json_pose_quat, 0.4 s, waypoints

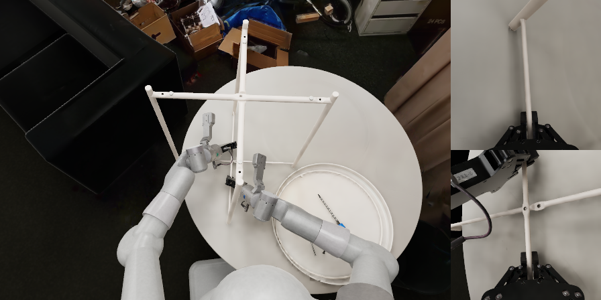R 463 -8 30, 62 35 -70, -14 -83 -54, 7. L 610 -38 29, 47 -55 -69, -15 -82 56, 7. Camera 128 49 1113, 39 -4 -92, -11 -99 0
{"right": {"position": [0.463, -0.008, 0.030], "rotation": [0.244, -0.908, 0.159, -0.301], "gripper": 0.007}, "left": {"position": [0.610, -0.038, 0.029], "rotation": [0.303, 0.918, 0.002, 0.255], "gripper": 0.007}}

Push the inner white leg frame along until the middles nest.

{"right": {"position": [0.462, -0.016, 0.028], "rotation": [0.240, -0.910, 0.159, -0.298], "gripper": 0.000}, "left": {"position": [0.606, -0.046, 0.031], "rotation": [0.309, 0.917, -0.002, 0.252], "gripper": 0.000}}
